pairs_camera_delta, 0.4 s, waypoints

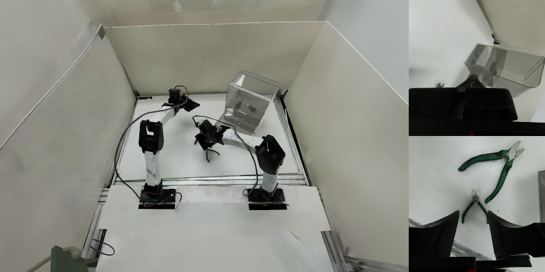R 15 51 981, -31 10 95, 80 -52 31, 60. L -48 -211 1063, 62 -30 73, 38 -69 -61, 0. Camera 954, -2 -52 -85

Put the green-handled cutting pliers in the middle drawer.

R: position x=+0 y=-39 z=+29 rotation rx=+10.0 ry=+9.5 rz=+17.7 grip=+6 | L: position x=+3 y=+4 z=+8 rotation rx=+0.0 ry=+1.2 rz=+1.7
